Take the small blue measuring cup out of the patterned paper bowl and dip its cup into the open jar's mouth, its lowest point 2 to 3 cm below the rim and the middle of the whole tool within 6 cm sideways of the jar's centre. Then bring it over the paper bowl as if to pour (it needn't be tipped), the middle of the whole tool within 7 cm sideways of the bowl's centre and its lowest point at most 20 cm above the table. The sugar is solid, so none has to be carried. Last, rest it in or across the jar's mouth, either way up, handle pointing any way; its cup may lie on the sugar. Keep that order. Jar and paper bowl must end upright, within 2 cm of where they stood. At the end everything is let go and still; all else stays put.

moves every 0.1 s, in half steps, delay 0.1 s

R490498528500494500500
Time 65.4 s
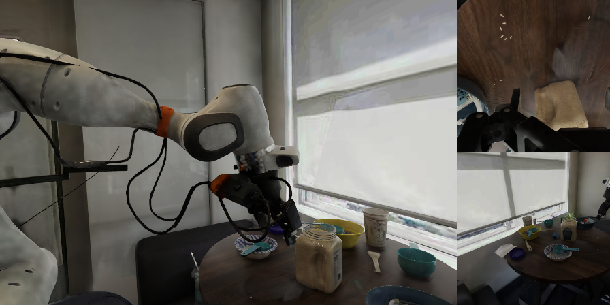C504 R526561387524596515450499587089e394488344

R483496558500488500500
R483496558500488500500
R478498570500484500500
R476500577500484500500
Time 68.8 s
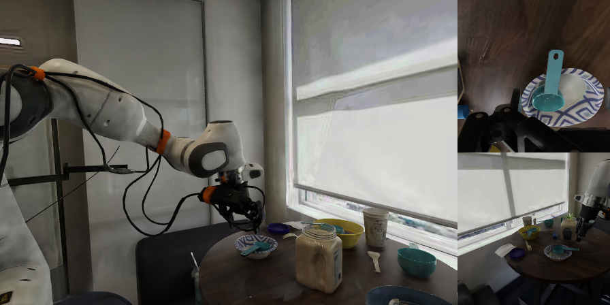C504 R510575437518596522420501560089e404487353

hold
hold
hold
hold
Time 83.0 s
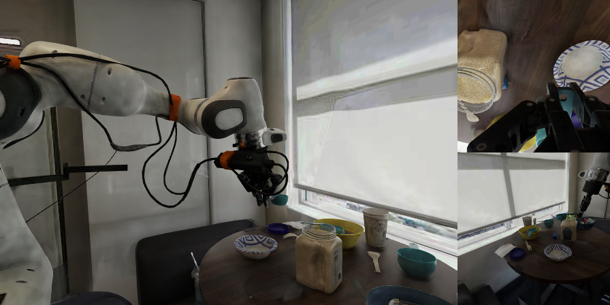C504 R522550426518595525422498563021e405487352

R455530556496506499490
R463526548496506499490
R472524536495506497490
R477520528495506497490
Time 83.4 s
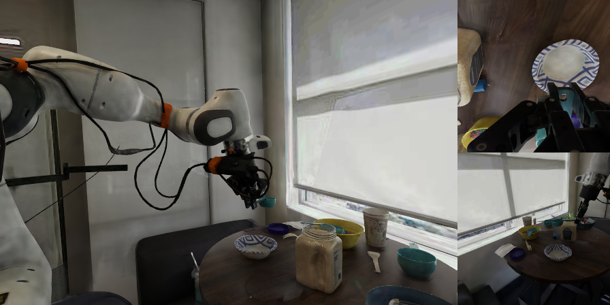C504 R514555436517595524422498563021e403487352

R486512517497506497490
R490510514497506497490
R493508511497506497490
R491508511497506499490
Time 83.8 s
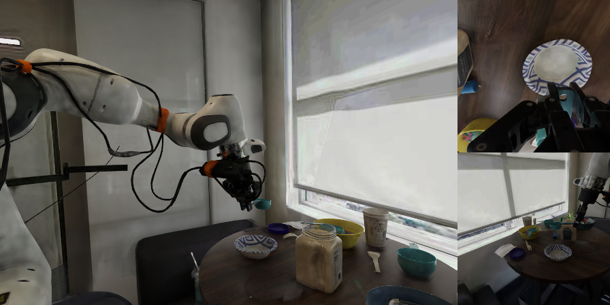C504 R512557440518595524422499563021e403487353

R491508511496506499490
R491508511496506499490
R493508511497506497490
R495508510497506497490
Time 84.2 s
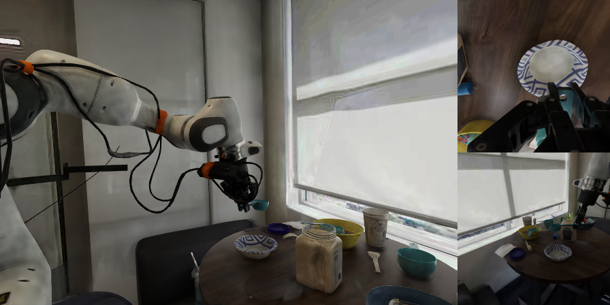C504 R510558442518595524422498563021e403487353

R498506507497504497490
R499504503496504499490
R502502499496504499490
R504500499496506499490
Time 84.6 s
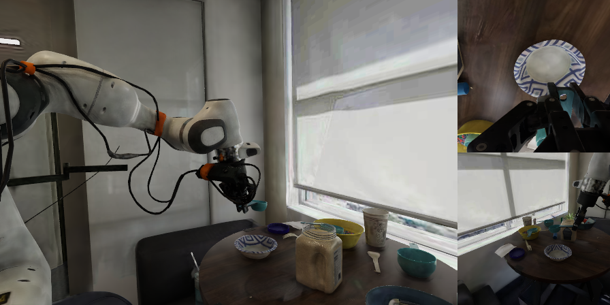C504 R509559443518595524422499563021e402487353

R504500499496506499490
R504500499496506499490
R504500499496504499490
R504500499496504499490
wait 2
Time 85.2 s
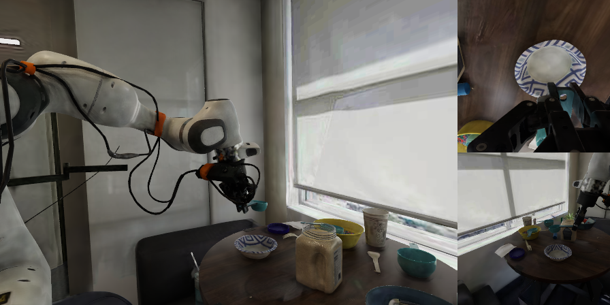C504 R509559443518595524423499564021e402487353

hold
hold
hold
hold
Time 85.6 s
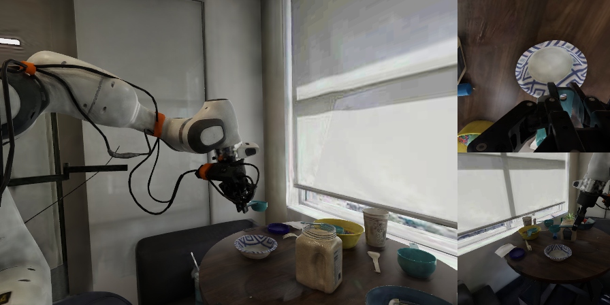C504 R509559443519595523423500564021e402487353

hold
R518488477
R535478457
R535476457
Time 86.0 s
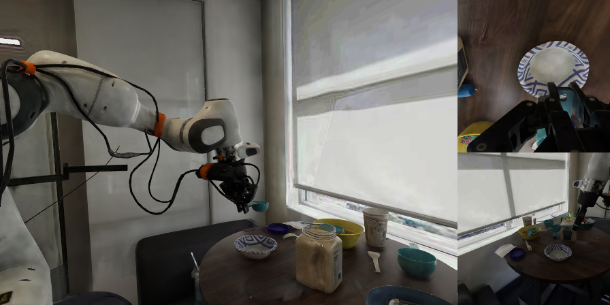C504 R510559441519596522424500565021e403487352

R542474447
R546472441
R553470431
R542476447
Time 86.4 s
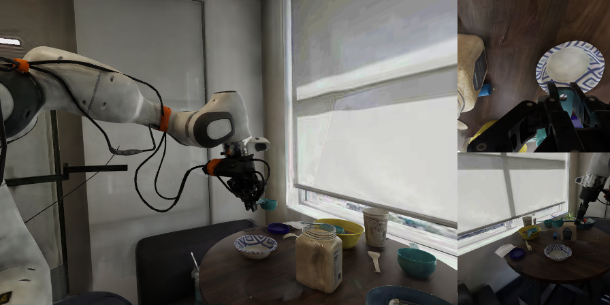C504 R516555433519596522425500566021e404487351

R543480444
R545482444
R553480437
R543484451
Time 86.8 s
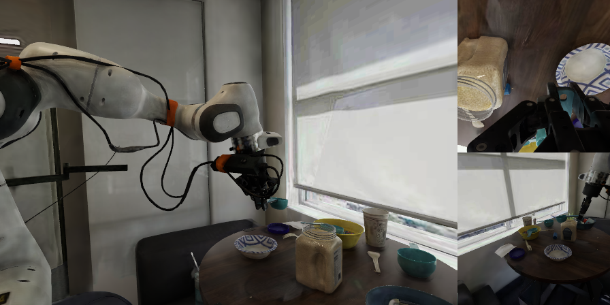C504 R523552424520596521425501567021e405487351

R545484450
R546486447503494501490
R549486444503494501490
R556488438504494501490
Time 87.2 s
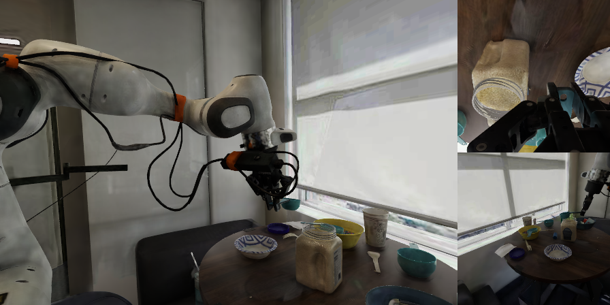C504 R530550414520596520426502567021e407487351

R557490436504494501490
R549492449504494501490
R551500448504494501490
R553506448505494503490
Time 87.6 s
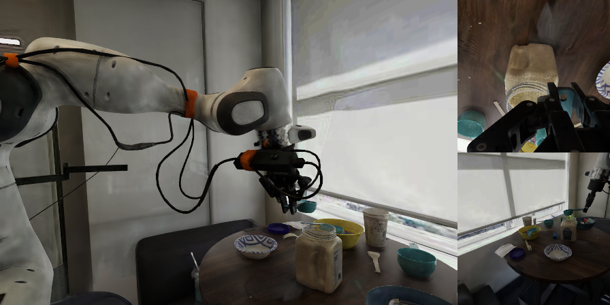C504 R537549403521596520426502567021e410487351

R541506464505492503490
R533522473505494503490
R526536483504494501490
R518532492506494500490
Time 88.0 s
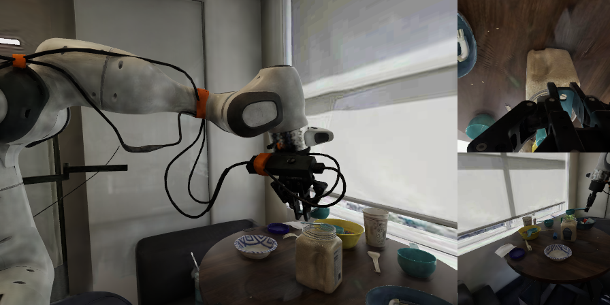C504 R543552396519596519426502567021e413488352

R513536500506494498490
R506538506508494498490
R503538510507494496490
R499536511507494496490
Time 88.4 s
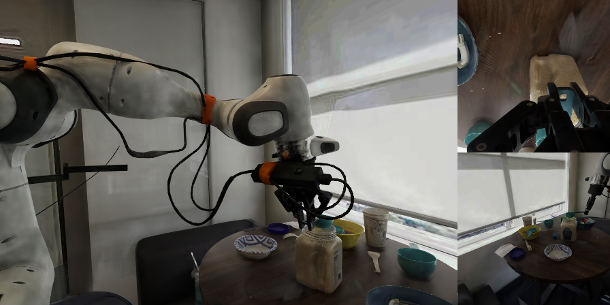C504 R544557395518597519425501566021e416488353

R499532509507496496490
R497526511507496496490
R497522511507496496490
R497522511507496496490
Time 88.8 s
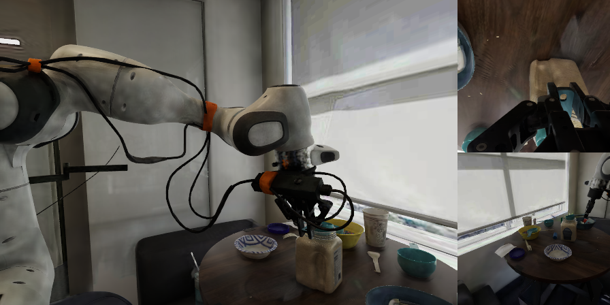C504 R544562395518597518425501566021e416488353

R496522514507494496490
R496520514507494496490
R498514513507494496490
R498508513509496495490
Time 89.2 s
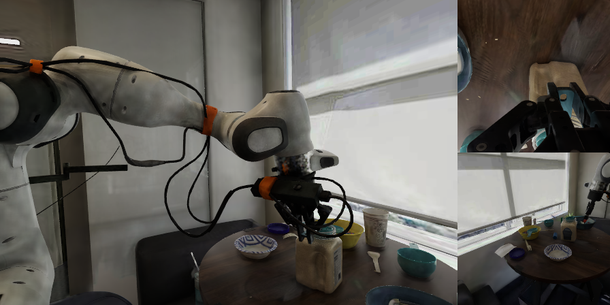C504 R544564395518597518425501566021e416488353

R498504513509496495490
R498504513507496496490
R497502511507496496490
R497502511507496496490
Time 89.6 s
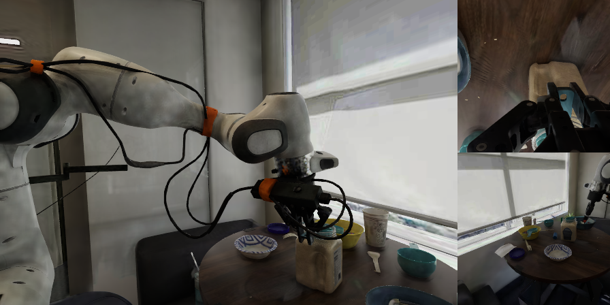C504 R544565395518597519425501566021e416488353

R497502511507496496490
R497502511507496496490
R497502511508496498490
R496502508506496498490
R497500503
hold
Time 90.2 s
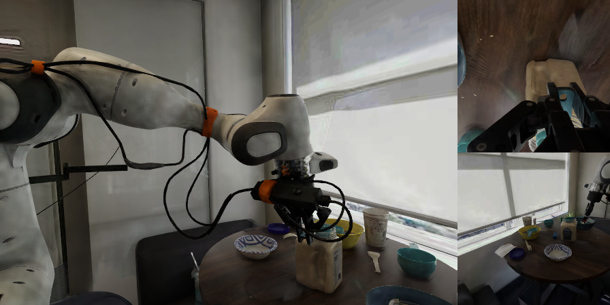C504 R544566397518596521424500566021e416488353

hold
hold
R497498499503498497530
R497498499501498497530
R497498497502498499530
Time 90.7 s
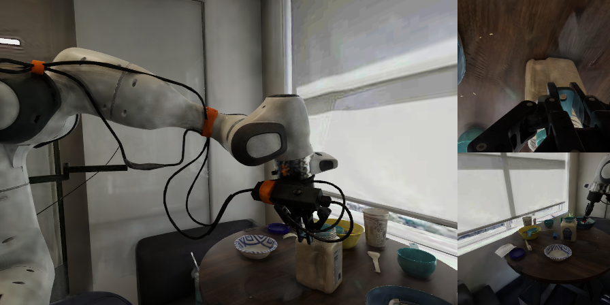C504 R544566397519596522424500565025e416488353

R495496497502500499520
R495484497502500499510
R495470497
R489448493
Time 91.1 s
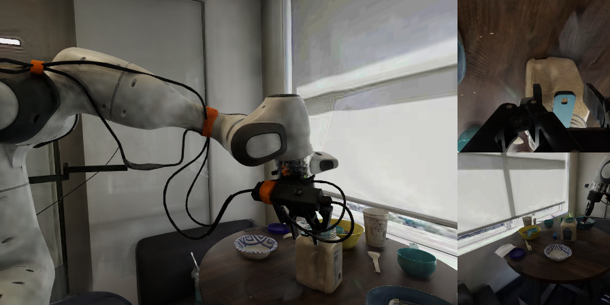C504 R544565397519596522424500565050e416488353

R486428488
R481422481
R480424477
R483448480
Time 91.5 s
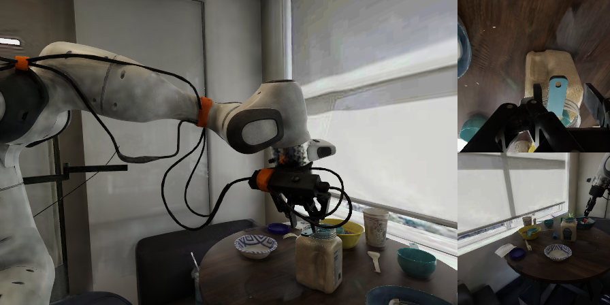C504 R543557396521595524424500565050e413488352

R489472485495500504500
R494490489495500504500
R497498490493500504500
R499498490493500504500
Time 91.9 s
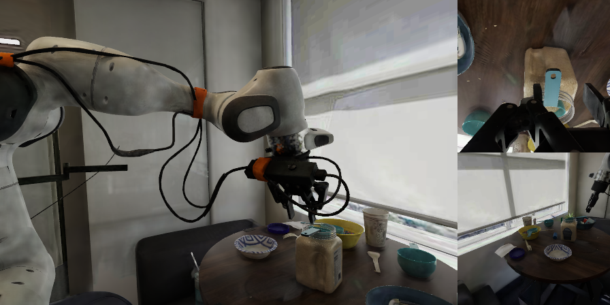C504 R541552395521595525424500564050e411487350

R499498490493500504500
R499498490493500504500
R499498490493502504500
R501498489495502504500
R501498489495502504500
R501498489495502504500
R501498489495502504500
R501498491495500504500
R501496491495500504500
R505496494
R505498494
R505500496
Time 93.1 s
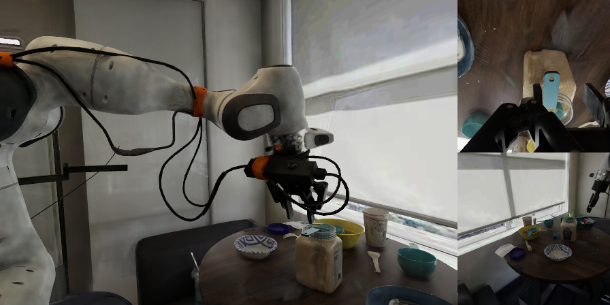C504 R541551394520595524423499564050e411487350

R505500496
R505500496
R505500496
R505500496
R505500496
R506500498
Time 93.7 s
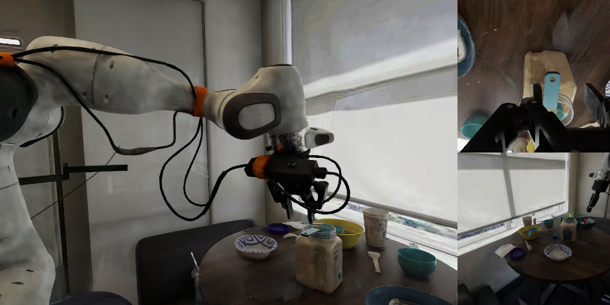C504 R541551394519595523423500564050e411487350

hold
hold
hold
hold
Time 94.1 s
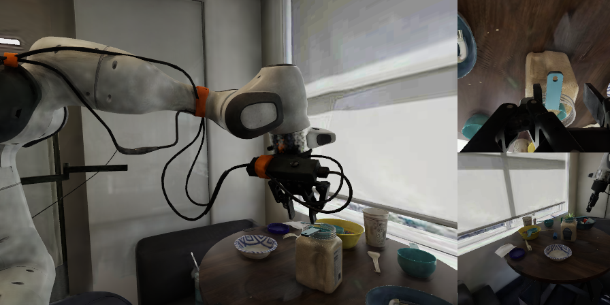C504 R542552394519596523423500564050e412488351

hold
hold
hold
hold
hold
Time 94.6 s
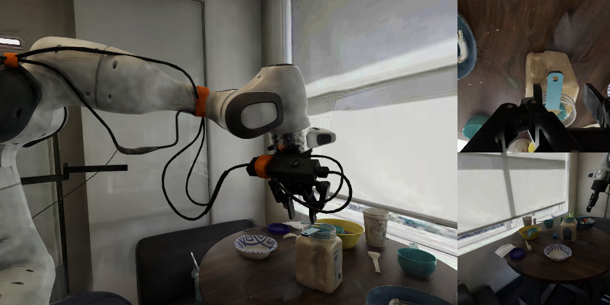C504 R542551394519596523423500564050e412488351

hold
hold
hold
hold
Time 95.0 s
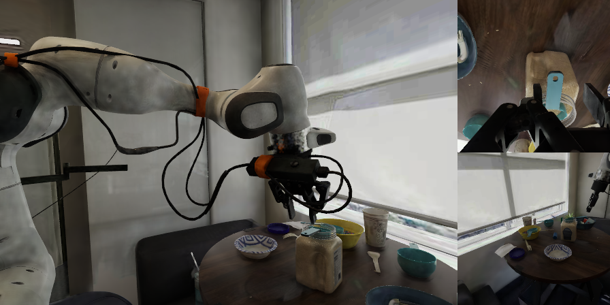C504 R542551394519596523424500564050e412488351

hold
hold
hold
hold
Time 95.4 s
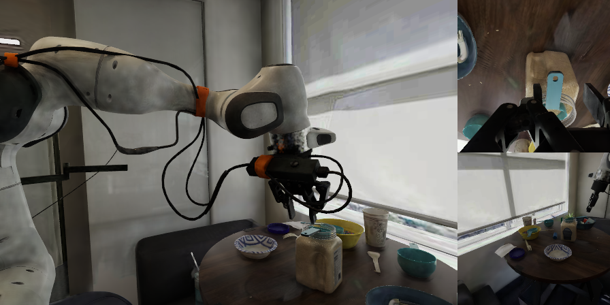C504 R542551394519596523424500564050e412488351

done
